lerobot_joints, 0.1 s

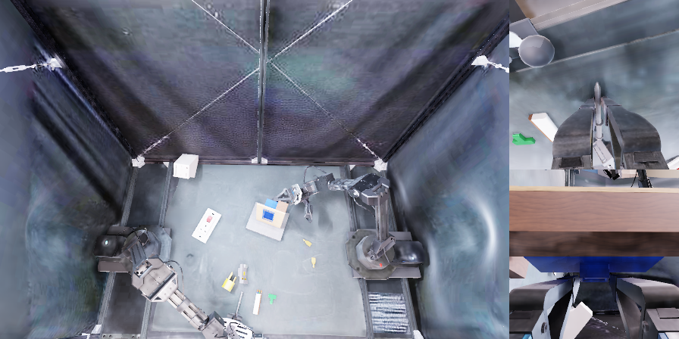R joints -53 28 33 103 85 117, 183 -57 135, -42 91 3, 0 -3 100, 30. L joints -40 36 -6 17 70 56, -243 83 13, 30 -7 -95, 25 97 1, 5. Camera -219 18 1251, 44 0 -90, 2 -100 1
{"right_j1.pos": -52.9, "right_j2.pos": 28.2, "right_j3.pos": 32.5, "right_j4.pos": 102.8, "right_j5.pos": 85.2, "right_j6.pos": 117.3, "right_grip.pos": 51, "left_j1.pos": -40.1, "left_j2.pos": 35.9, "left_j3.pos": -6.3, "left_j4.pos": 17.0, "left_j5.pos": 69.5, "left_j6.pos": 56.4, "left_grip.pos": 9}

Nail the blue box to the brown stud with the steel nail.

{"right_j1.pos": -52.9, "right_j2.pos": 28.2, "right_j3.pos": 32.5, "right_j4.pos": 102.8, "right_j5.pos": 85.2, "right_j6.pos": 117.3, "right_grip.pos": 0, "left_j1.pos": -40.5, "left_j2.pos": 36.3, "left_j3.pos": -7.0, "left_j4.pos": 16.9, "left_j5.pos": 69.3, "left_j6.pos": 57.1, "left_grip.pos": 0}
